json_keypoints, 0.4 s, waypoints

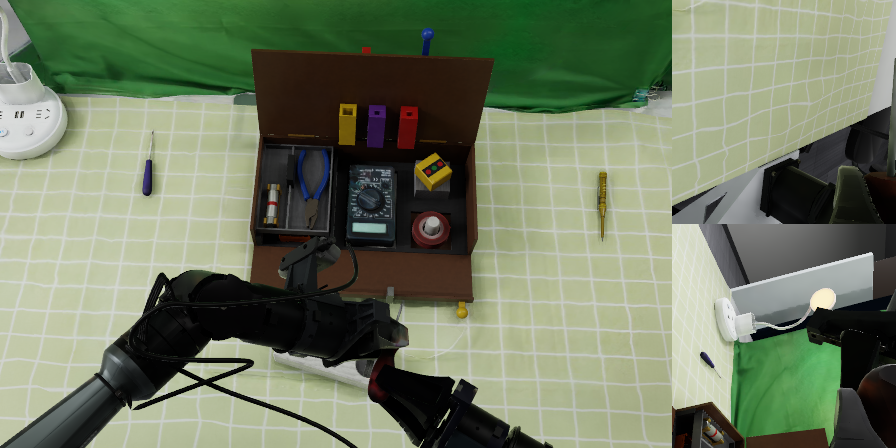R 178 -31 269, 46 89 0, 22 -11 97, 25. L 226 -32 267, 5 -80 -60, 7 -60 80, 36. Camera 11 9 1027, 42 3 -91, 7 -100 0
{"right": {"points": [123.6, -137.9, 269.2, 173.5, -28.6, 247.6, 183.3, -33.7, 291.4]}, "left": {"points": [220.4, 63.6, 339.0, 228.5, -48.6, 288.9, 224.5, -15.3, 244.5]}}

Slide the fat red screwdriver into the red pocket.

{"right": {"points": [123.4, -139.7, 271.9, 175.3, -31.2, 257.3, 182.2, -35.2, 289.8]}, "left": {"points": [218.4, 94.8, 362.6, 226.7, -17.6, 312.6, 222.7, 16.2, 267.7]}}
